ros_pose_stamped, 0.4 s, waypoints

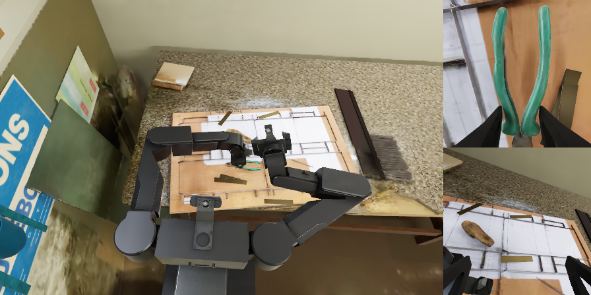R 423 -225 293, 93 -1 -38, 10 -95 28, 100. L 422 -126 71, 0 -20 -98, -100 1 0, 39. Camera -184 -46 1088, 56 1 -83, 5 -100 2
right_pose: {position: {x: 0.4226, y: -0.2250, z: 0.2930}, orientation: {x: 0.821, y: 0.123, z: 0.550, w: 0.090}}
right_gripper: {position: 0.0996}
left_pose: {position: {x: 0.4223, y: -0.1257, z: 0.0706}, orientation: {x: 0.700, y: -0.707, z: 0.069, w: 0.071}}
left_gripper: {position: 0.0387}

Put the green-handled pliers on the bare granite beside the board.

right_gripper: {position: 0.0993}
left_pose: {position: {x: 0.4492, y: 0.0056, z: 0.1051}, orientation: {x: 0.696, y: -0.710, z: 0.071, w: 0.073}}
left_gripper: {position: 0.0000}
